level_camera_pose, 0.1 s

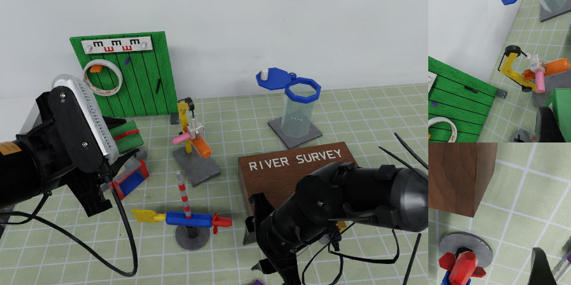R 44 515 201, -35 93 8, 28 19 -94, 38. L -136 293 269, 46 52 72, 37 62 -69, 33. Camera 588, -4 75 66, 100 5 0
R511629300465593508528519406038 L466573317546552572537562431033

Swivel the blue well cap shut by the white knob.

R514624311470594517543530415038 L466573317546552572537562431000
